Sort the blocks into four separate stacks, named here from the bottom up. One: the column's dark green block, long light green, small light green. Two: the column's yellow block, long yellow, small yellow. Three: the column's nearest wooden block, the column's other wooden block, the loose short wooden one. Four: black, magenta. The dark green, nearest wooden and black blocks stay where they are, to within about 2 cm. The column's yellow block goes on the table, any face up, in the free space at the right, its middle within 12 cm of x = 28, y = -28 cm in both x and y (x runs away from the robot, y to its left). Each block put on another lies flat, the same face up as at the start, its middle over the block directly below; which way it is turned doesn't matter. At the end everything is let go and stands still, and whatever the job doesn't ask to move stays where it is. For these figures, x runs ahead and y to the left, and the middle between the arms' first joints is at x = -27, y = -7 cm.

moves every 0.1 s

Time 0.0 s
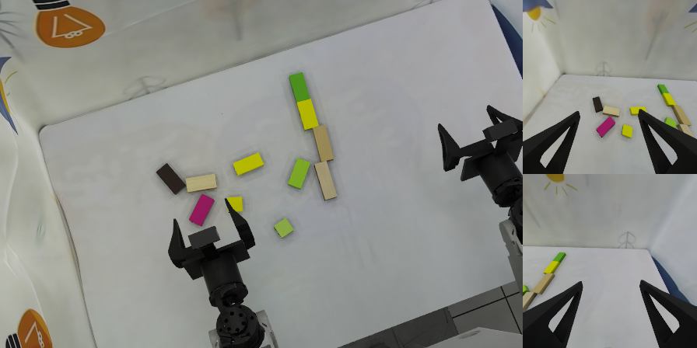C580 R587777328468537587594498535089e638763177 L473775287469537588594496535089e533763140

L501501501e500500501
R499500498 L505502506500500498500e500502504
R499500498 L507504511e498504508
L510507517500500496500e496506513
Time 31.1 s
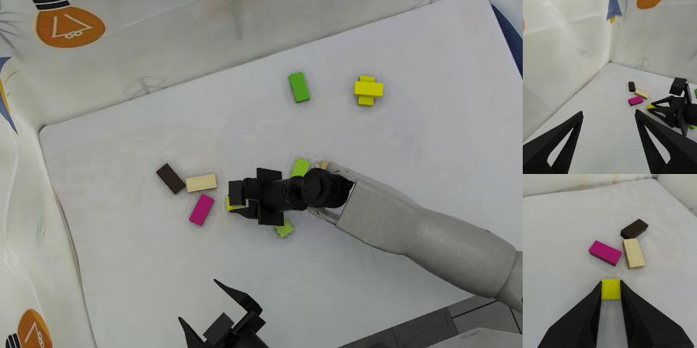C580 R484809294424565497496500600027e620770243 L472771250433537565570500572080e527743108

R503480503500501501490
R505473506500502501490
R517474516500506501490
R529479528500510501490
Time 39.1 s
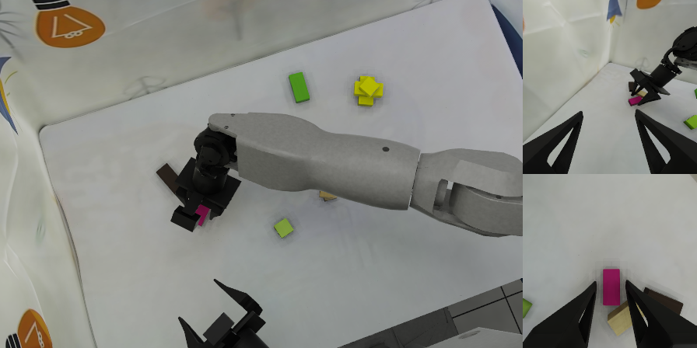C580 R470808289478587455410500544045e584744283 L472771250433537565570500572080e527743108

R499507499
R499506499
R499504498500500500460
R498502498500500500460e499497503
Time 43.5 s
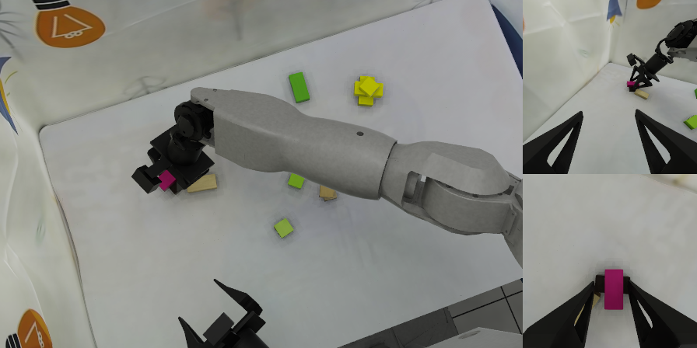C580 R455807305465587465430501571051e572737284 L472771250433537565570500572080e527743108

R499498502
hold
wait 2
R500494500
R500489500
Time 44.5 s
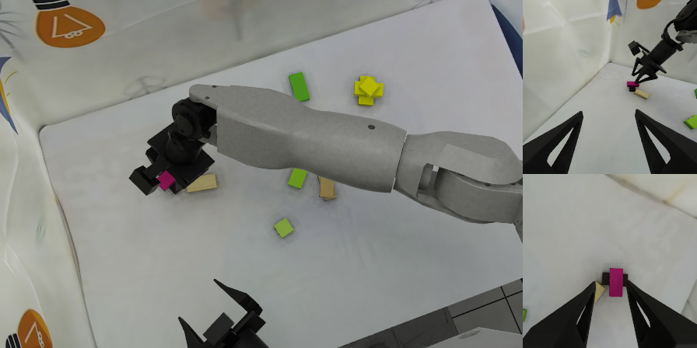C580 R458796303468589467427499568045e578735289 L472771250433537565570500572080e527743108

R557498508510491491494
R561499508511490491500
R563502507511489492500
R563502507512489492500
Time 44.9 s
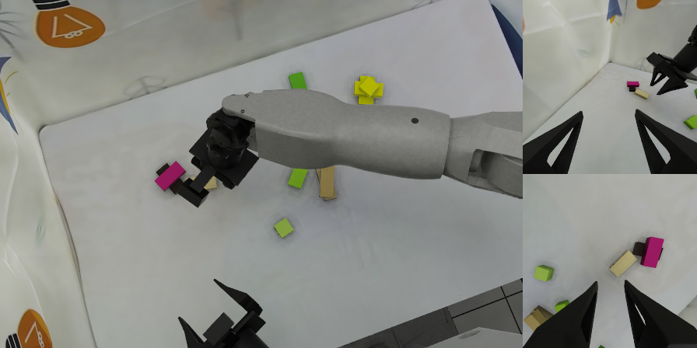C580 R481797304484596477417500556041e596734298 L472771250433537565570500572080e527743108

R563503508513489493500
R561504507513489493500
R556507506511491494500
R551508506510492495500
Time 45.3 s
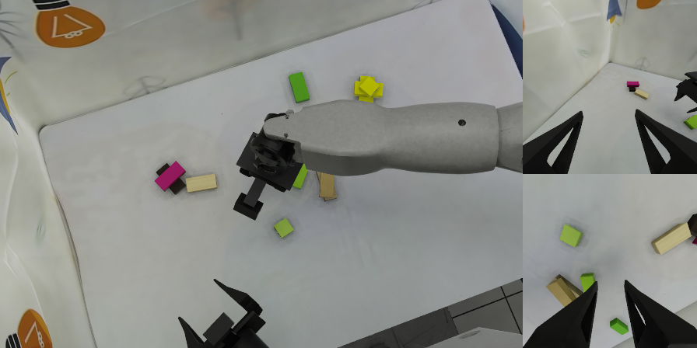C580 R504799305495600492410499543041e613731304 L472771250433537565570500572080e527743108

R541509505508493496500
R533509504507494497500
R519508503504496498500
R510507501502498499500
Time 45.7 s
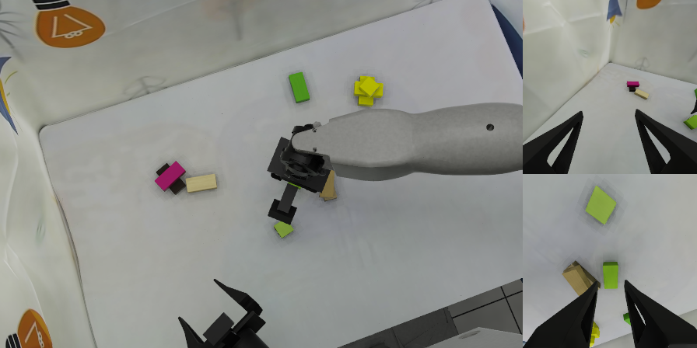C580 R516803306500600499407501538041e622729305 L472771250433537565570500572080e527743108

R503504500
R501502500
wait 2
R500506500
R499512499
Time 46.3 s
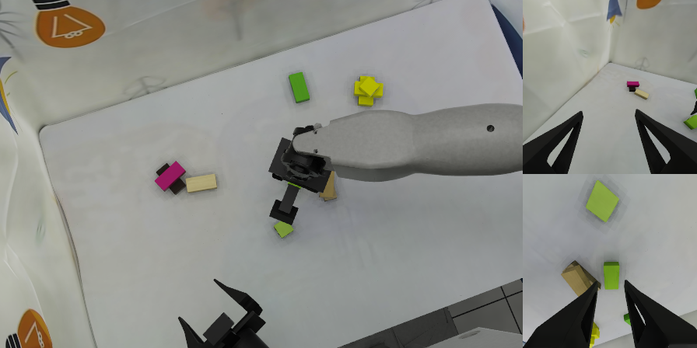C580 R516804306500600500407500537041e622729305 L472771250433537565570500572080e527743108

R500512498500498500500
R499511497
R500509498
R500509500
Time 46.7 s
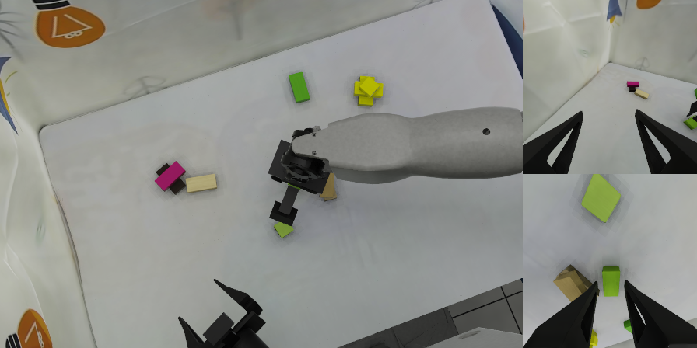C580 R516808306500600500407500536041e622731304 L472771250433537565570500572080e527743108

R500507499e499509493
R500507499e499509493
R501510495
R500506498
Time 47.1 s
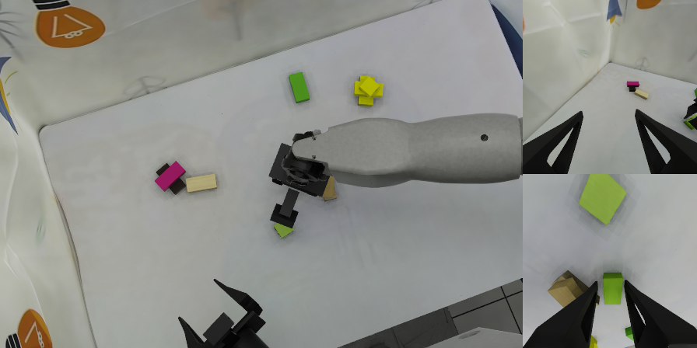C580 R516812306500600500407500536041e622733302 L472771250433537565570500572080e527743108

R500502500500500499460
R500501500500500499460
R499501500500500500474
R499500500500500500475
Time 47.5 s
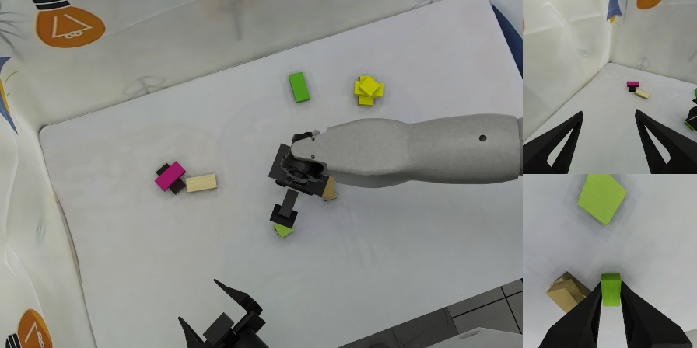C580 R516812306500600500407500536026e622733302 L472771250433537565570500572080e527743108

R500500500500500500475
hold
R500494500
R500488500
R501481507500503500490
R499475513501506500490
R498476529501513500490
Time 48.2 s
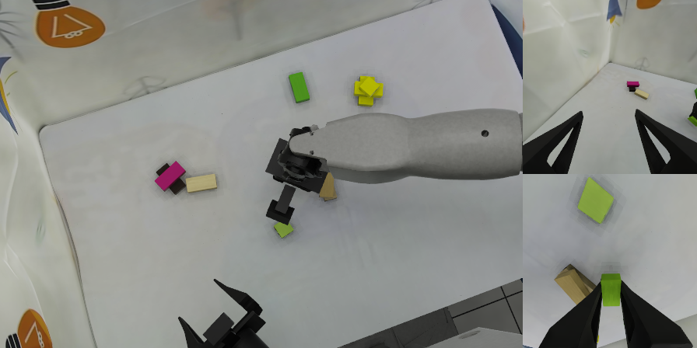C580 R515805308500600500409500541026e621732303 L472771250433537565570500572080e527743108

R500481540500519500490
R501489548500523500490
R503494550500525500490
R502498549500525500490
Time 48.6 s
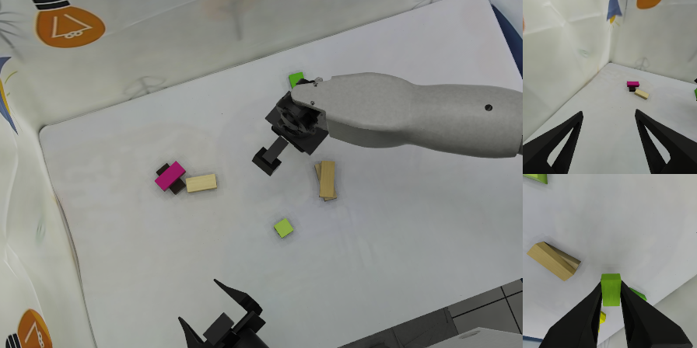C580 R515800327500600501427499568026e620730305 L472771250433537565570500572080e527743108

R500500548499525500490
R499503544499523499490
R496504538499520500490
R496507528500515501490
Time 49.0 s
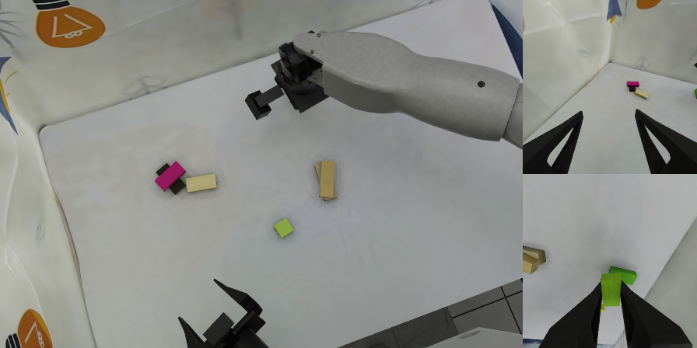C580 R516801345501600501451500587026e615730305 L472771250433537565570500572080e527743108

R497510522500512500490
R499510513499508500490e488509492
R498510505499504500490e491510491
R499509498
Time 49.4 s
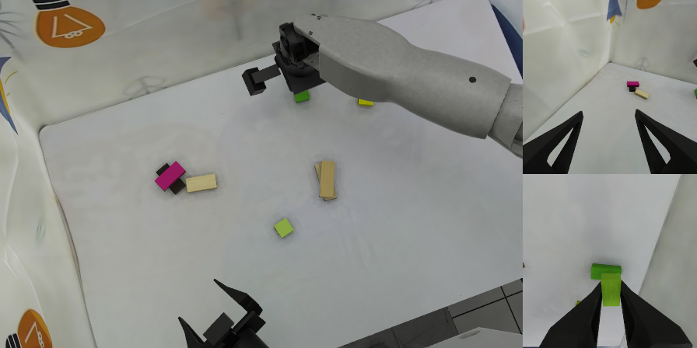C580 R515803353500600501461499592026e611732303 L472771250433537565570500572080e527743108

R499505495
R499502497
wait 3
R499503499
R499506499
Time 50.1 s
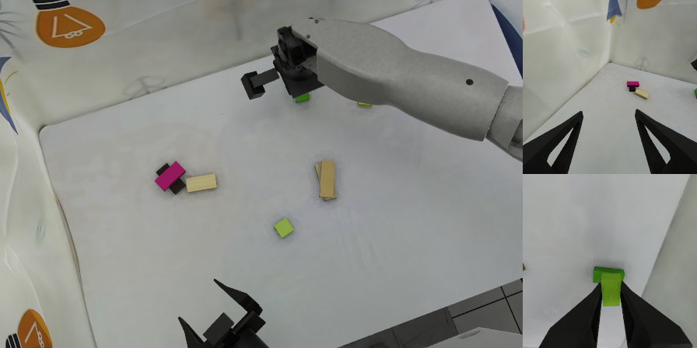C580 R515804352500600501460499592026e610732302 L472771250433537565570500572080e527743108

R499507498
R499507498
R499507499
R500507500
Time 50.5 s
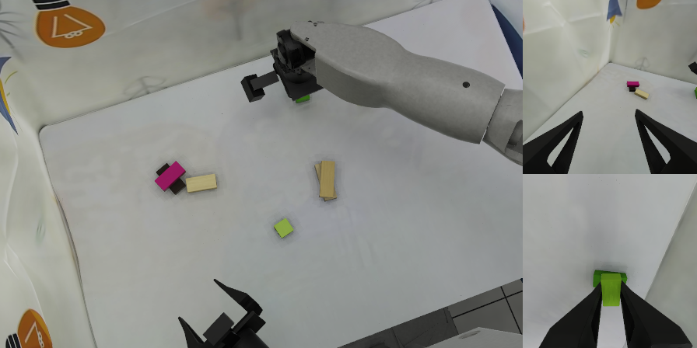C580 R515806351500600500460500592026e609733302 L472771250433537565570500572080e527743108

R500505499500499500528
R499503499500499500528
R499501500500500500525e498505496
R499500500500500501507e499505496
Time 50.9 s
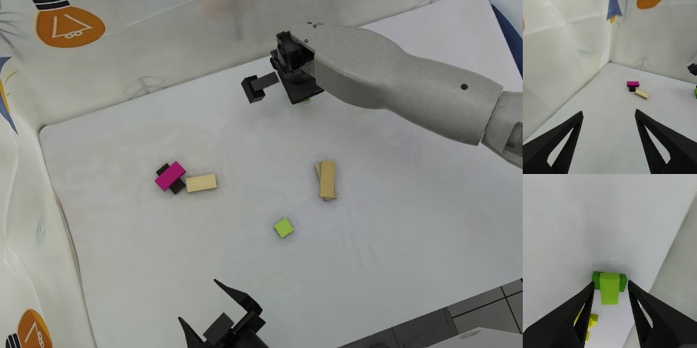C580 R515808352500600501459499591052e609734301 L472771250433537565570500572080e527743108

R499502498
hold
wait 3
R500494500
R500488500
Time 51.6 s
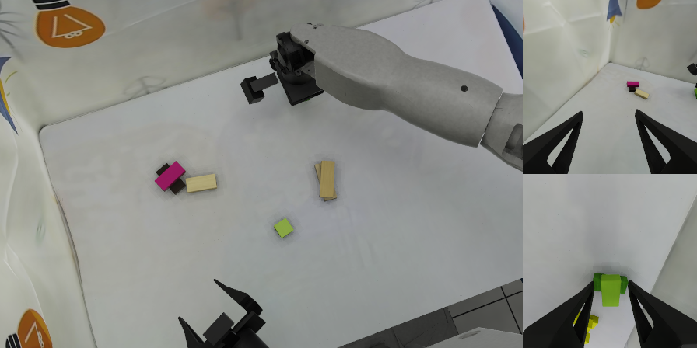C580 R514808350500600500459500591053e609735300 L472771250433537565570500572080e527743108

R498481497500501501500
R495476497500501502500
R487480488497503507496
R479485480495505512500
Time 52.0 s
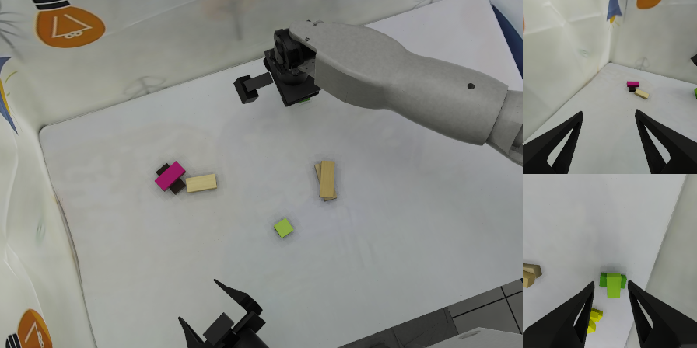C580 R509798347492600497461499592051e610735300 L472771250433537565570500572080e527743108

R471492467494505515500
R469501457493505516500e499534468
R467506452491505517500e496540459
R462506450491506519500e493540455
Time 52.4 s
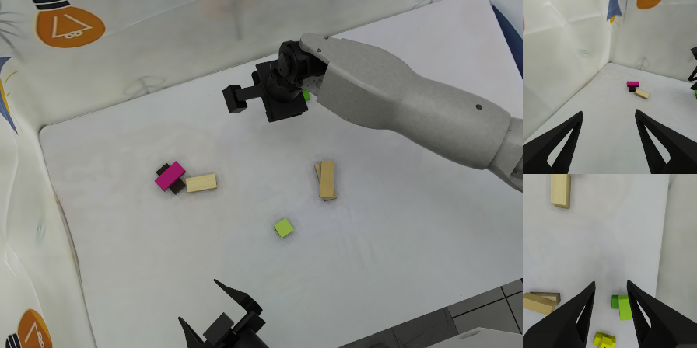C580 R501797338473596492468499595049e612743292 L472771250433537565570500572080e527743108

R457503448492505520500
R457502447492505520500
R461505450493505519500
R463507452493505519500
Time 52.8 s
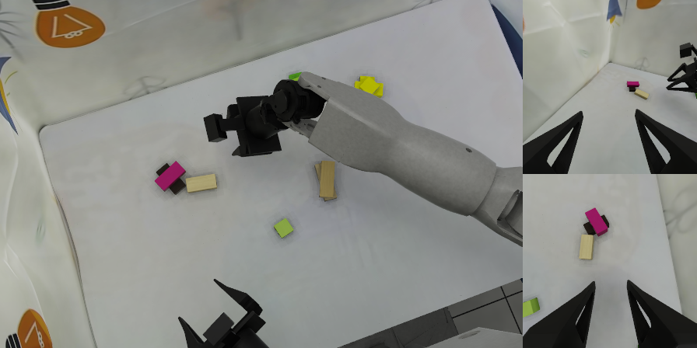C580 R483797319444582488477498597049e607757273 L472771250433537565570500572080e527743108

R466509456494504517500
R469509460495503515500
R476508469496503512500
R481508476497503510500e489511467
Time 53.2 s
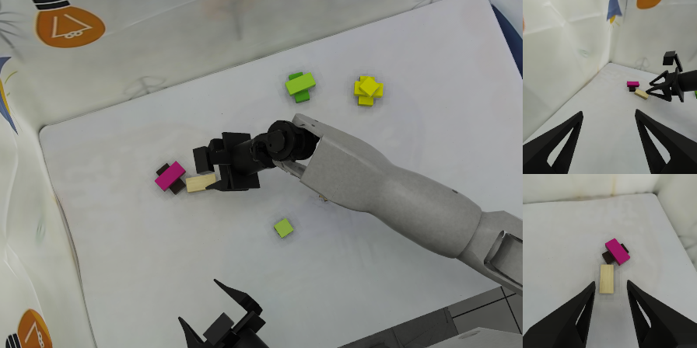C580 R472800306430570487481500598049e604765258 L472771250433537565570500572080e527743108

R489508488498502506500e493506479
R494509492499501503500
R498506498
R499502500
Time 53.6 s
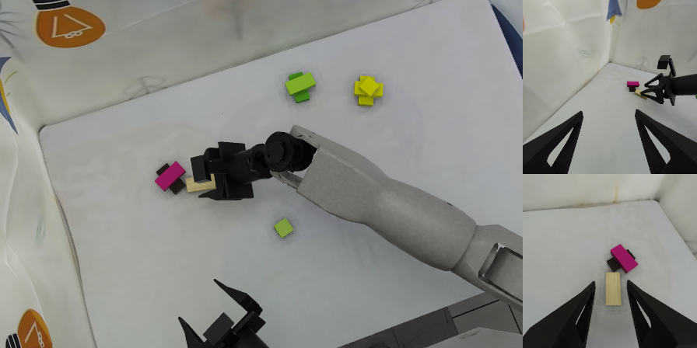C580 R469802302425565487482500598049e602766252 L472771250433537565570500572080e527743108

hold
hold
hold
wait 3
R497505499
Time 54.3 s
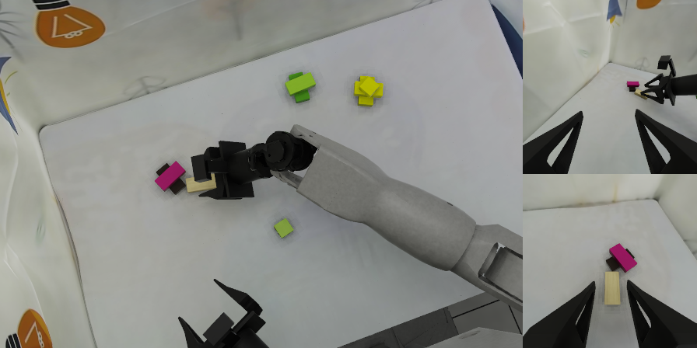C580 R469803303425565487483500599049e601766252 L472771250433537565570500572080e527743108

R494509499
R494510498499499500500
R496509498
R498507500
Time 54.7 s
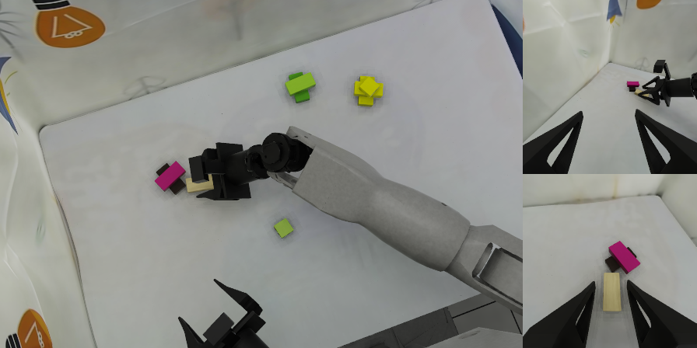C580 R468807303425565487483500599049e600766252 L472771250433537565570500572080e527743108

R500507500
R500504500
R500504500e503499505
R499505499e503499506
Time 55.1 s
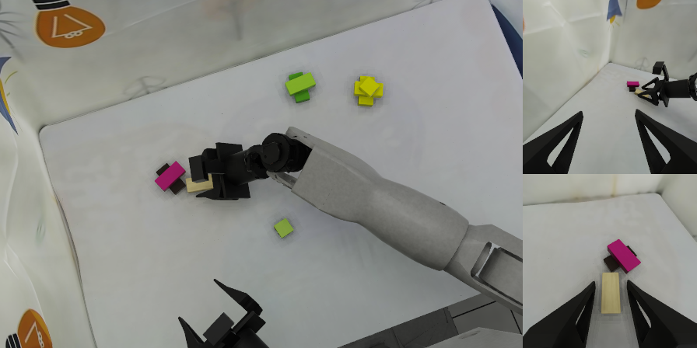C580 R467808303424564487483500599049e599766252 L472771250433537565570500572080e527743108

R501504501501499499460
R502503502501500499460
R502502502500500500466
R502502501500500500475
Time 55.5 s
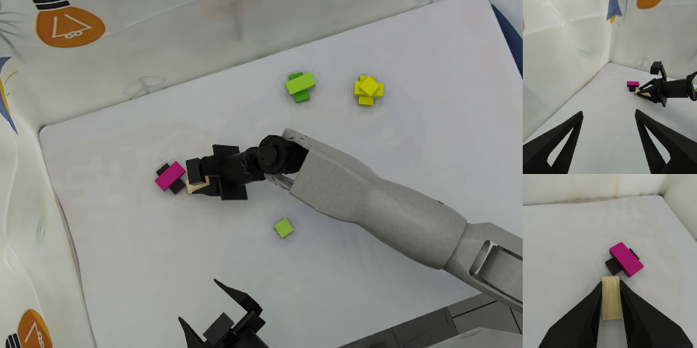C580 R466808302424564486482500598027e599765253 L472771250433537565570500572080e527743108

R502502500500500499475
R502502501500500499475
R502502501
R502501501
R502501500
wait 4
R500494500
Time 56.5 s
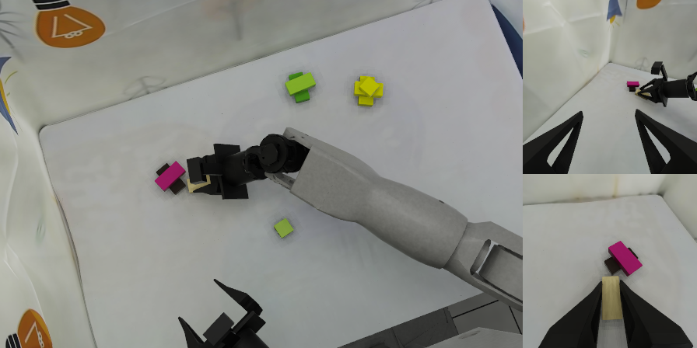C580 R466808303424564487483500598027e600765253 L472771250433537565570500572080e527743108

R500488500
R507480501500501500490
R513471500500502501490
R532471500500503501490
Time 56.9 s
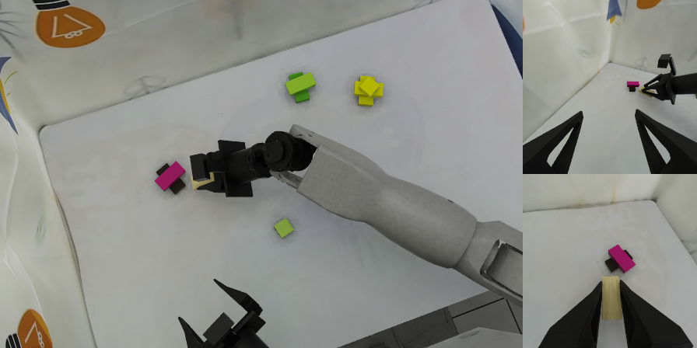C580 R470800303425565489485499599027e605766253 L472771250433537565570500572080e527743108

R549477500500505501490
R564488500500507500490
R568494499499508500490
R568498496499507500490
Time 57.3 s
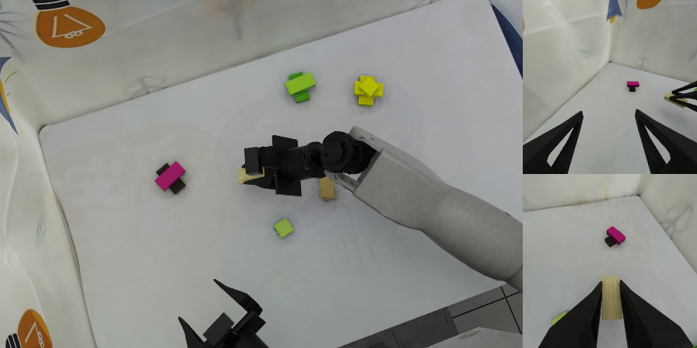C580 R494794305424564496495499600027e625769246 L472771250433537565570500572080e527743108

R566499496499507500490
R560502497500506500490
R555504497500506500490
R542507496499504500490
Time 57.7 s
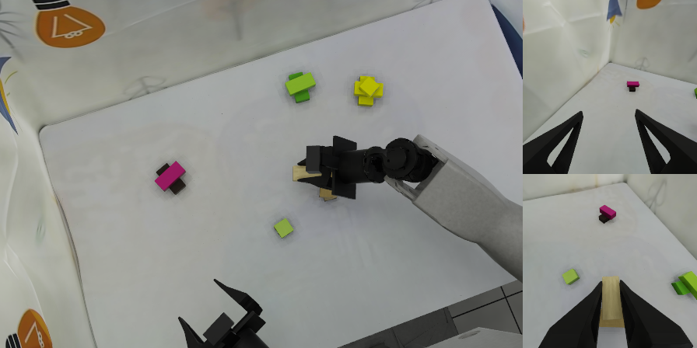C580 R518795306424565504504500600027e644769237 L472771250433537565570500572080e527743108

R532508494499503501490
R518508497
R508507496
R500502497
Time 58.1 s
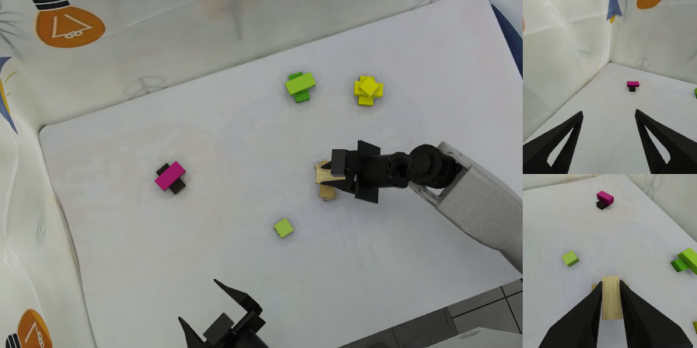C580 R527798305425566505507500600027e651767233 L472771250433537565570500572080e527743108

R498499499
R497498499
R497497499
R497497499
R497497499
R498498499
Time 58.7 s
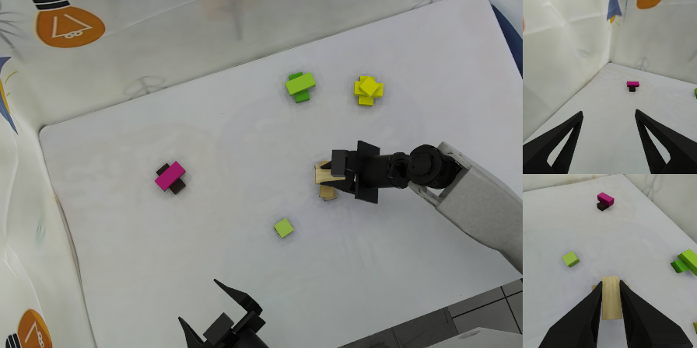C580 R526798305424565505507500600027e651767233 L472771250433537565570500572080e527743108

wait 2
R499503500
R498506499
R498506499
R499507499
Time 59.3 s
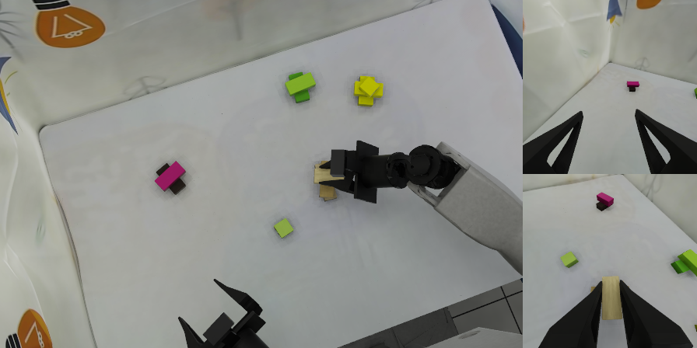C580 R526799305424565506507499600027e650767232 L472771250433537565570500572080e527743108

R500507499
R500508499
R500505499500499499528
R500503499500499499528
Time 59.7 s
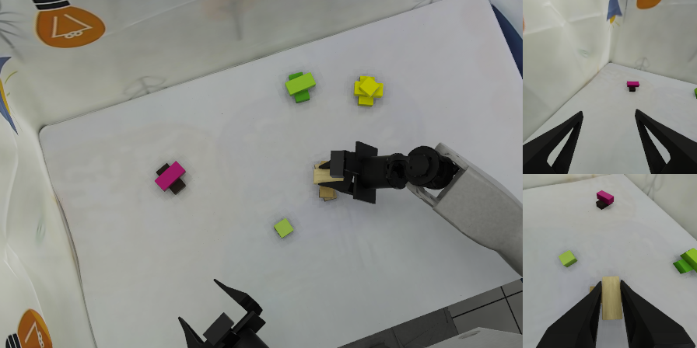C580 R526801305424564506507499600029e650768232 L472771250433537565570500572080e527743108

R500503499500500500524
R501502500500500500506
hold
hold
R501494501
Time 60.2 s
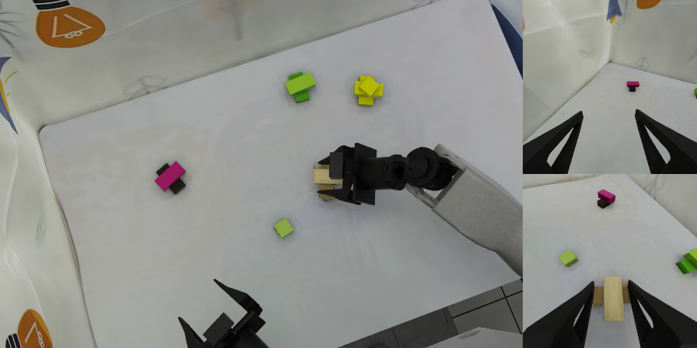C580 R526802305424564505506499600052e650768232 L472771250433537565570500572080e527743108

R500487500
R498479498500499499500
R496473495500497500500
R489480488501489499500
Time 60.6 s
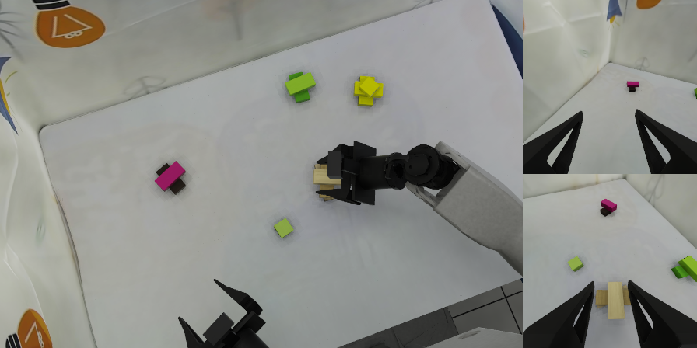C580 R524794302424565502503500600052e650767235 L472771250433537565570500572080e527743108

R484492479501482497500
R478501473502476496500
R476505474503474496500
R477508477503476496500
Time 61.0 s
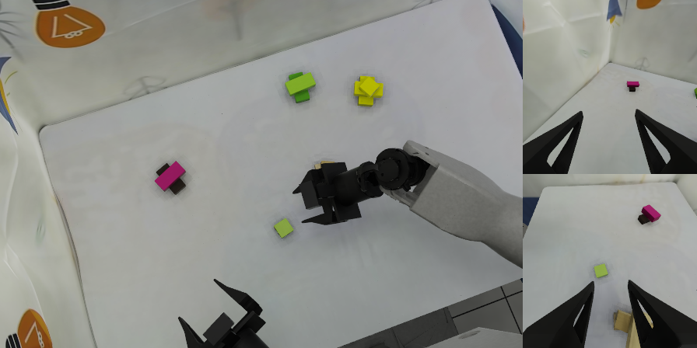C580 R514795288431569477469501595052e647765248 L472771250433537565570500572080e527743108

R478509480503478497500
R481510484502482498500
R484510488502486498500
R489508492501492499500
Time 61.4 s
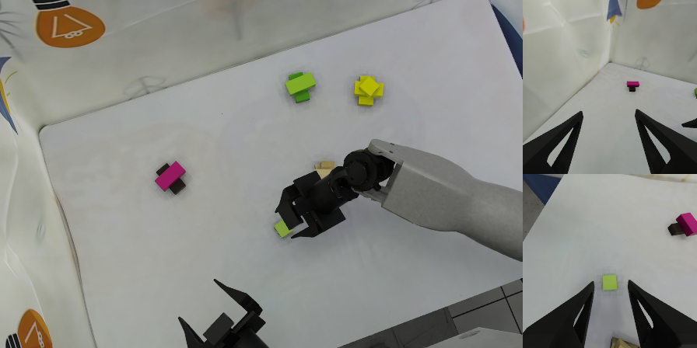C580 R509800282441572464448500585052e640763258 L472771250433537565570500572080e527743108

R493507496501496500500
R498506498
R500503500
hold
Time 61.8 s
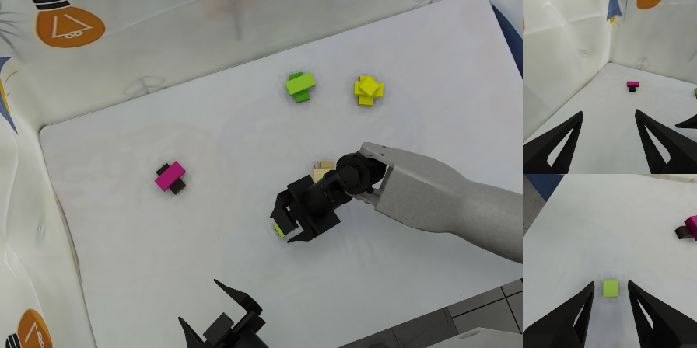C580 R507802281442572462446500584052e638764258 L472771250433537565570500572080e527743108

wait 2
R500506499
R500511498500498500500
R500512499
R499510499
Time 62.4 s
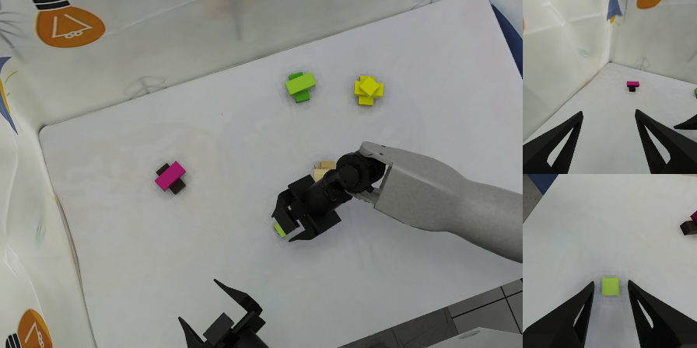C580 R508806281443572462444500583052e638764258 L472771250433537565570500572080e527743108

R498507498
R499507499
R500506499
R500506499
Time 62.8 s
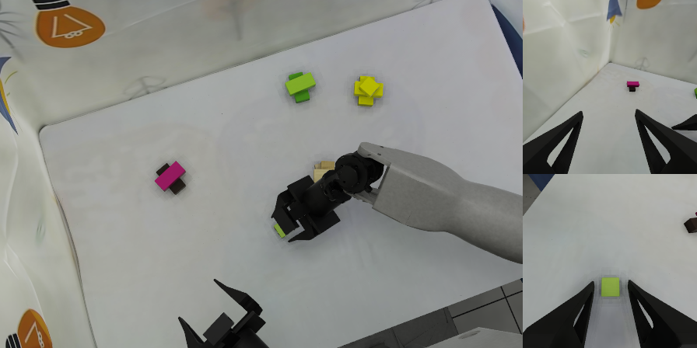C580 R508808281443572461444500583052e638764258 L472771250433537565570500572080e527743108

R499507498
R499505498
R499503498500500500460
R499501499500500500460
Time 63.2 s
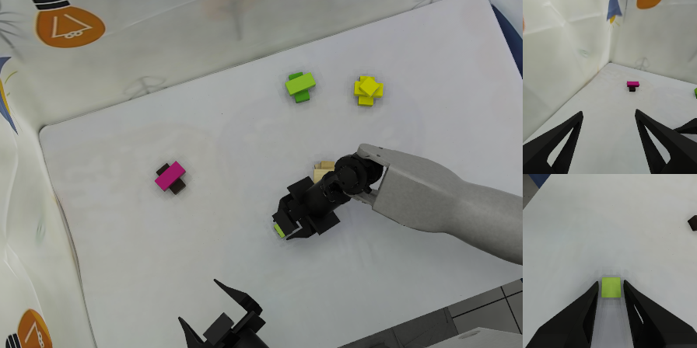C580 R508810281443572461444500583033e638764258 L472771250433537565570500572080e527743108

R499501499500500500462
R499501499500500500474
R499501499500500500474
R499500500500500500474
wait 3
R500495500
R500489500
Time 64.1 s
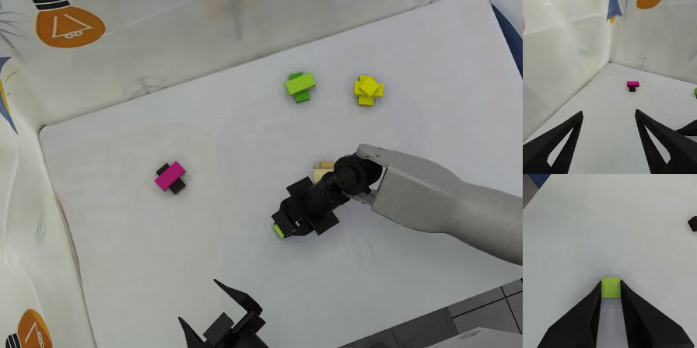C580 R508809281443572461444500583028e637764258 L472771250433537565570500572080e527743108

R501480507
R502473514500501501490
R504472534500503501490
R507475553501504500490
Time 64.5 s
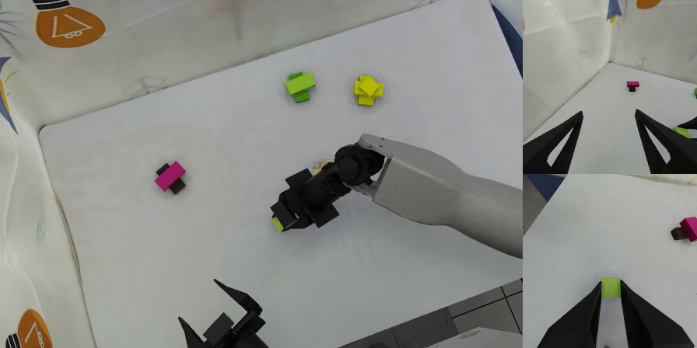C580 R507800286442571461445500583028e637763261 L472771250433537565570500572080e527743108

R509481567501505499490
R510485570501506500490
R509489568500506500490
R509492566500505500490
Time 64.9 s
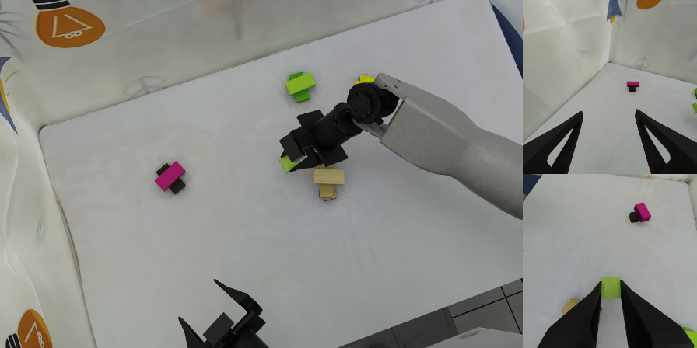C580 R511796313439572467452500588028e634758272 L472771250433537565570500572080e527743108

R508495567500505500490
R508495567500505500490
R507496563500505500490
R504497555500504501490
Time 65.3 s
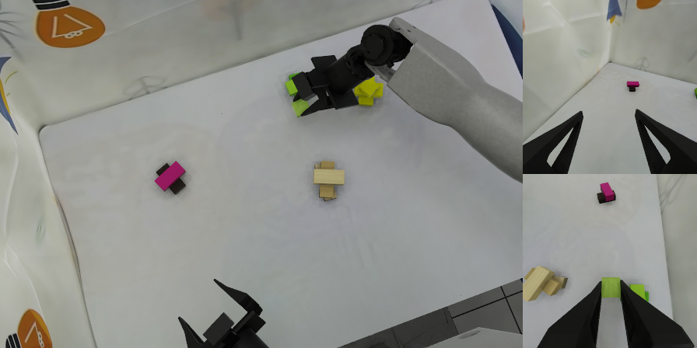C580 R516796340438573472459499591028e630752281 L472771250433537565570500572080e527743108

R501500542
R501503533499502501490
R499503519
R499504509
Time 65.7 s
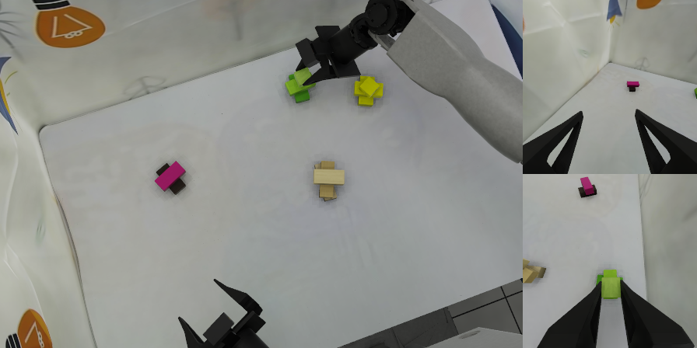C580 R517798352437573474461499592028e625749286 L472771250433537565570500572080e527743108

R499502502
hold
R498497500
R498497500
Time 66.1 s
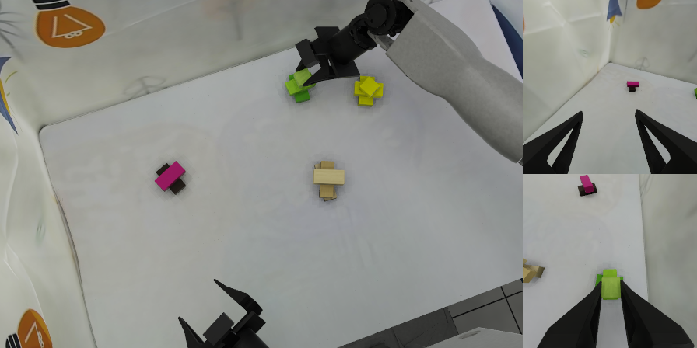C580 R517799352436572473461500592028e624749286 L472771250433537565570500572080e527743108

R499498499
hold
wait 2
R500504500
R499506499
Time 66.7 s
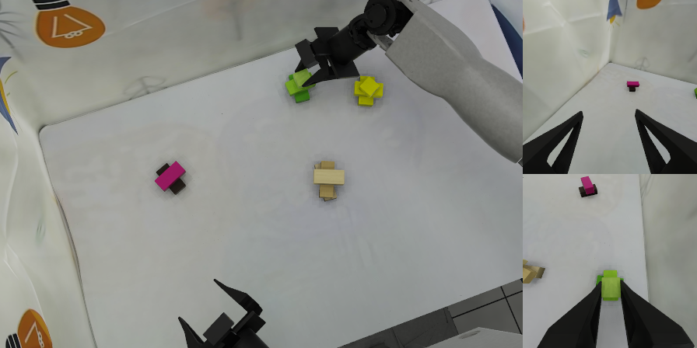C580 R517799352436572473461500592028e624749286 L472771250433537565570500572080e527743108

R499506499500499500490
R499506499
R499508500
R499507501
